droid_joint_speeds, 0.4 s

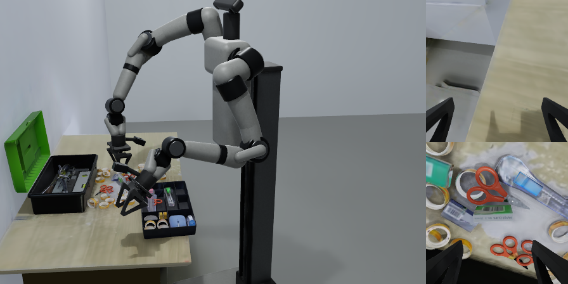R joints -69 30 -110 -65 -61 -32 -13, 417 -229 81, 1 0 -100, -14 99 0, 68. L joints 21 20 5 -132 3 59 -2, 512 271 151, 74 10 -66, -2 -98 -18, 89. Torso joints 702. Base. Camera 750 1573 836, -36 -87 -34, -92 38 0

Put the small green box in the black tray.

[0.11, -0.08, 0.00, 0.17, -0.14, -0.03, 0.12, 0.23, 0.00, 0.00, 0.00, 0.00, 0.00, 0.00, 0.00, 0.01, 0.000, 0.000, 0.000, 0.000]
